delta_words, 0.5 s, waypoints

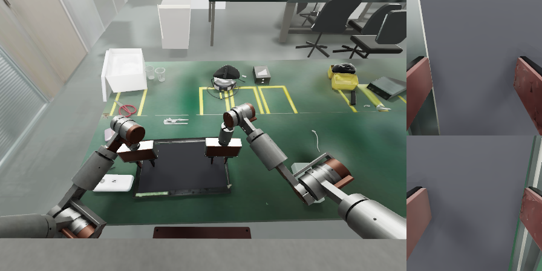R 79 760 438, -7 100 -1, 100 7 4, 58. L -270 760 417, 7 100 1, 99 -7 9, 56. Base. Camera 777, 0 79 62, 100 -1 0

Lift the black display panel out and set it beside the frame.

R down 1 near 1 tipaway 0 close 12 L right 1 tipaway 0 close 9 B500500500
